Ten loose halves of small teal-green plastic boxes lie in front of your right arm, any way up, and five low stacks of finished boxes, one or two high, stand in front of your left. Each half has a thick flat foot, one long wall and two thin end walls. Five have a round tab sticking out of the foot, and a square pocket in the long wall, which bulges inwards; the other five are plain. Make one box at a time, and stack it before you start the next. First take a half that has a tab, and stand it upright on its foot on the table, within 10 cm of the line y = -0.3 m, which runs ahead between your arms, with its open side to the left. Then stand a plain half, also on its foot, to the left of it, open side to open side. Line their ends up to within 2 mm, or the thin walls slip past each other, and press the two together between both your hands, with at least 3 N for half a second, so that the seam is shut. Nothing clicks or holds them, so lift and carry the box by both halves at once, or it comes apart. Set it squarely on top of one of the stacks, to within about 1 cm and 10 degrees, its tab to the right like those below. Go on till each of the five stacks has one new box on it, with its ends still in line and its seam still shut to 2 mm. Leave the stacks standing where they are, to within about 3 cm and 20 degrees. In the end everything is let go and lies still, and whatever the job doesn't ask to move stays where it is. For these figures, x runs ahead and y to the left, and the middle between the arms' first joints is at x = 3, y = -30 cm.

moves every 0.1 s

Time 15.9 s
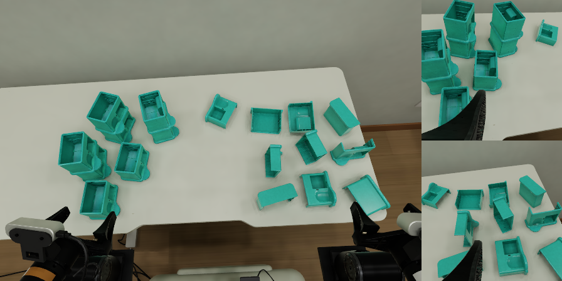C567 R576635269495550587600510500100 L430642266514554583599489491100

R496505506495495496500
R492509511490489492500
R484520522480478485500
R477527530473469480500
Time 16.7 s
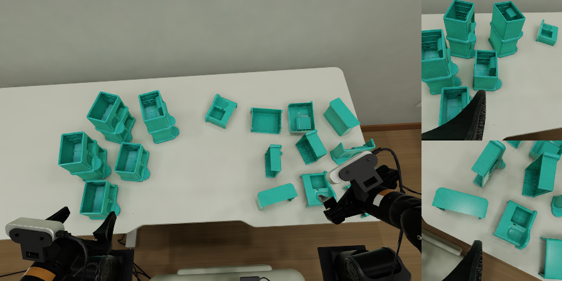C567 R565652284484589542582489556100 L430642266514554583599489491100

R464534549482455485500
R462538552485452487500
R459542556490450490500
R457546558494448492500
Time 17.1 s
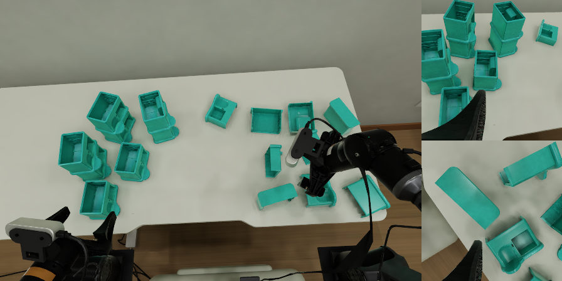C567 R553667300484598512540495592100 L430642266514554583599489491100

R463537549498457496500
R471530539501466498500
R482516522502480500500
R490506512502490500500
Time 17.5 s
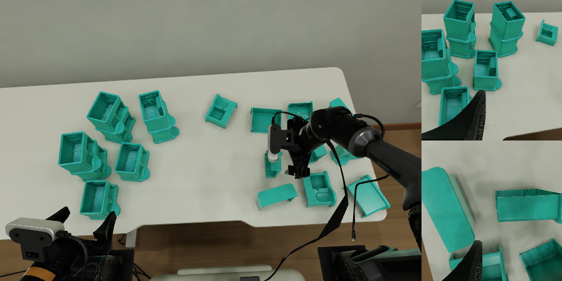C567 R545676311484599505506496600100 L430642266514554583599489491100

R494500506501496501500
R495499504
R496499503
R497499503
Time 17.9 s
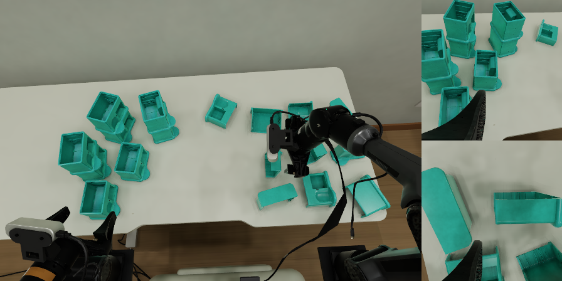C567 R545676312483599505504496600100 L430642266514554583599489491100

R497500502
R498500501
hold
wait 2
R497508502
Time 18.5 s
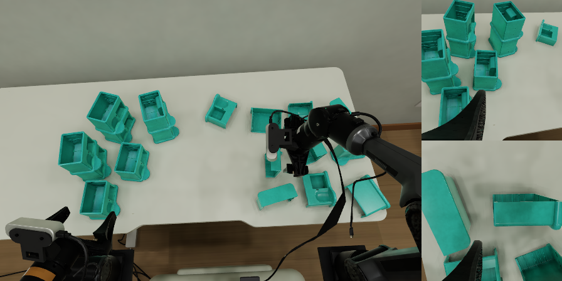C567 R544677312483598505504496600100 L430642266514554583599489491100

R495516503501500500500
R492527504
R492535503502500500500
R493538501
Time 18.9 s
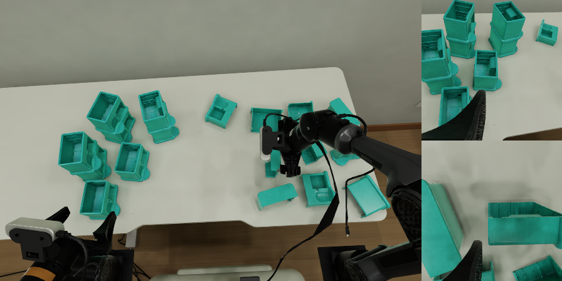C567 R541685314483598507503494600100 L430642266514554583599489491100

R495536500
R497526499
R499517498
R501510497499500500493
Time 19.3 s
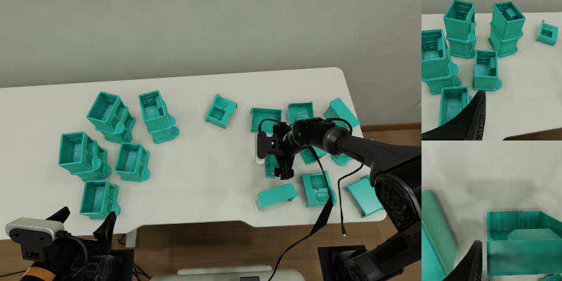C567 R539692315482598508503493600099 L430642266514554583599489491100

R502507496499500500493
R502505495499500500460
R503504495499500499460
R503504496499500499460
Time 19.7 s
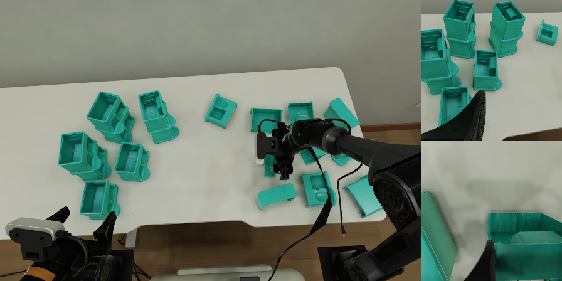C567 R539693315482598508503493600080 L430642266514554583599489491100

R503504495499500499460
R503503495499500499460
R503503496
R503503496
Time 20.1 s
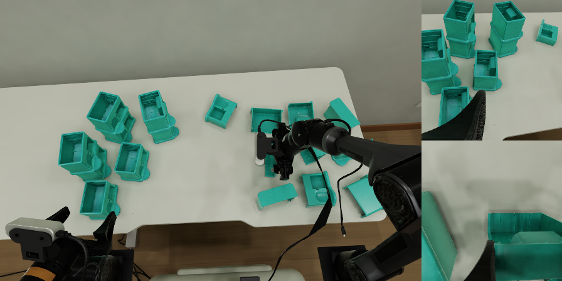C567 R539693315482598508503492600080 L430642266514554583599489491100

R503503496
R502503496
R502503497
R502503497
R502503496
R502503497
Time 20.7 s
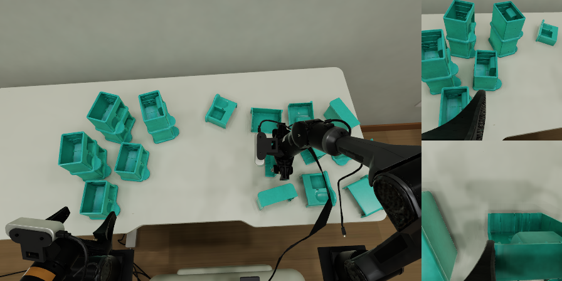C567 R539693315482598508503492600080 L430642266514554583599489491100

R503494497 L503500503502505501460
R503486496 L507500505503511502460
R503468496498503501490 L518500511507522503460
R502451497499506503490 L526499516511531504464
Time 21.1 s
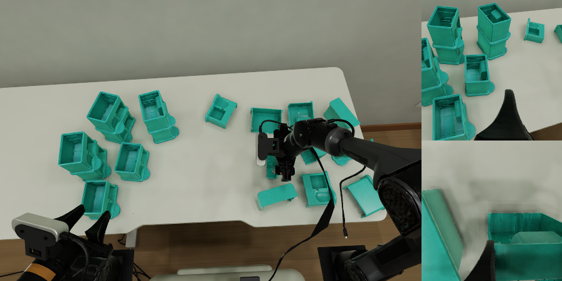C567 R540689313482598506504495600080 L434642268527551582596492474046

R495440499500518511490 L539498524515535508477
R489437500501529519490 L548497529518536510492
R483436499499539527490 L559495533521533514500
R479436497497544532490 L568494534523531516500
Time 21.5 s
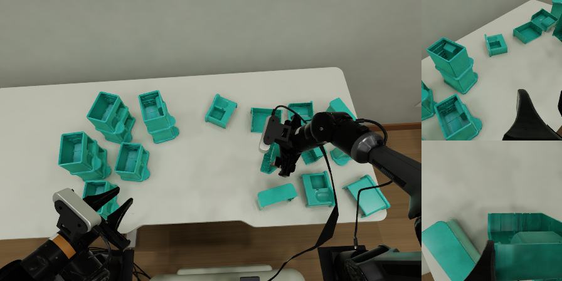C567 R536671312466593514535498594080 L450643277552544573577512438031

R477437494493544535490 L572493535524527515500
R476436494491543537490 L574494534523525513500
R476435494488540539490 L576494534520526509500
R477434494486538541490 L571492532517524505500
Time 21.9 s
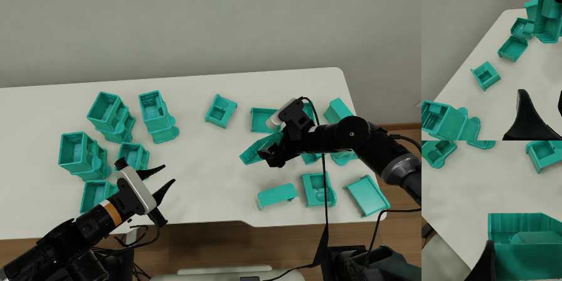C567 R529652310442577528570529565080 L472644289565539565553538424031

R485452496490525529490 L554490522512520501500
R489462497493517522490 L556492521507524496500
R491468497494513519490 L564497525504529496500
R494475498496509514490 L559496522502529493500
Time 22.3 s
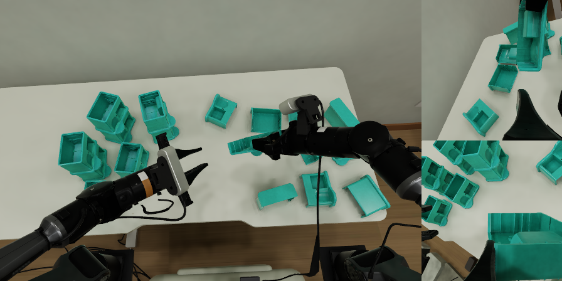C567 R525642308432565534572553545080 L491644299580535549531545417031

R497481500499505508490 L546498515500525494500
R499487501501502504490 L525497507500515495500
R500489501502501503490 L512497503500507497500
R500489501 L505497501500503498500
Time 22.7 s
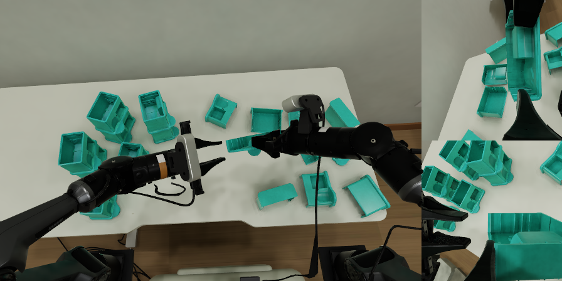C567 R525641308430563535571556542080 L499644301588532535519544412031

R500489501 L503497501
R499491500 L502497501
R499494500 L502497501
R499496501 L502497501
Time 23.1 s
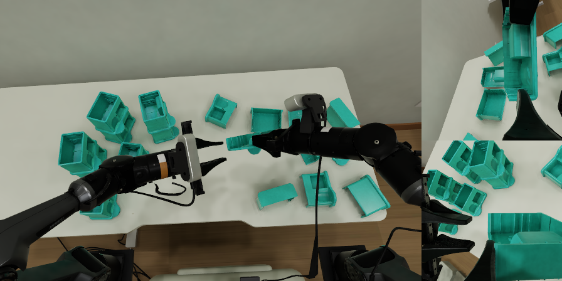C567 R525639308430561536571557542080 L500644301589531534518544412031

R499497501 L501498501
R499497501
R500498501
hold
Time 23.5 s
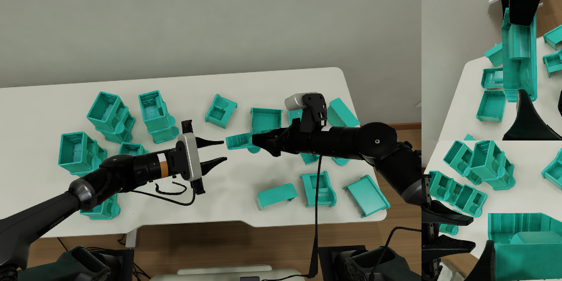C567 R525639308429561536571556543080 L500643301589530533518544412031

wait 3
L510502502499499500500
L519504504497499501500
L527507507498498502500
L531509510498498502500
